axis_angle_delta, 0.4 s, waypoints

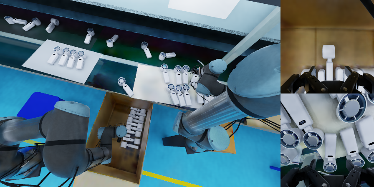R 448 -651 85, 40 -30 -87, 60 80 0, 88. L 119 10 -309, 4 12 -99, 95 -32 0, 88. Camera 19 -95 769, 41 -11 -90, -12 -99 6

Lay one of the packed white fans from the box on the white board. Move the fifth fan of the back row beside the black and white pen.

right position: 0.0 0.0 0.0; rotation: -0.30 -0.82 -0.48 0.1
left position: 0.1 0.1 -0.3; rotation: 0.46 -0.73 0.51 0.2
